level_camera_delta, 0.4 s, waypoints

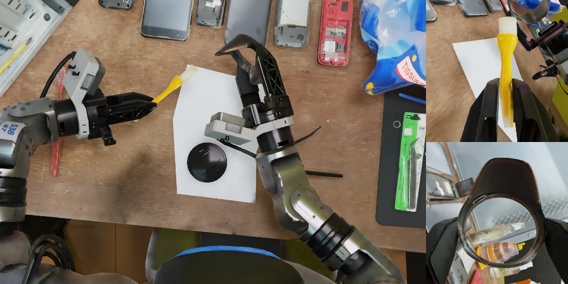R 23 776 136, -28 1 96, 33 -94 10, 68. L -125 784 76, 89 42 20, 46 -70 -55, 11. Camera 878, -4 100 3, 100 4 0

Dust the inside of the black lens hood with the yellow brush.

R495512482468492522459 L482507498518494515489
